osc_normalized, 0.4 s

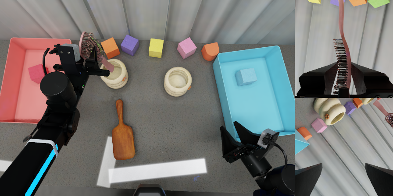R 351 -231 229, 86 46 -22, -25 75 61, 76. L 573 190 279, 94 -20 -26, 16 97 -17, 27. Camera 308 6 855, 20 2 -98, 2 -100 -2

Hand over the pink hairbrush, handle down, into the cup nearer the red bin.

[-0.001, 0.002, 0.003, 0.000, 0.000, 0.000, -0.82, 0.006, 0.020, -0.208, -0.070, 0.005, -0.003, 1.00]
